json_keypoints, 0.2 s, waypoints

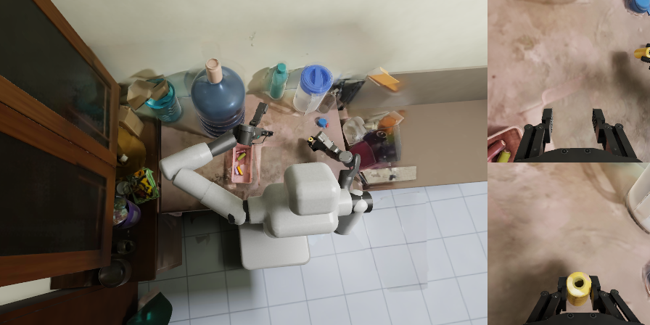R 406 -209 74, 68 45 -58, 67 -70 24, 23. L 411 56 227, 38 -45 -81, -48 -84 25, 43. Camera -104 215 1419, 29 -3 -96, -8 -100 0
{"right": {"points": [324.7, -262.4, 143.3, 391.7, -193.3, 68.4, 420.7, -223.9, 78.7]}, "left": {"points": [366.3, 110.2, 323.9, 396.5, 29.7, 234.5, 426.2, 82.5, 218.9]}}

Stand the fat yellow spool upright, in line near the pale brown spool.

{"right": {"points": [317.0, -271.1, 142.4, 384.3, -194.6, 76.9, 405.0, -219.7, 76.9]}, "left": {"points": [365.6, 110.9, 322.9, 395.7, 30.0, 233.7, 425.9, 83.8, 217.8]}}
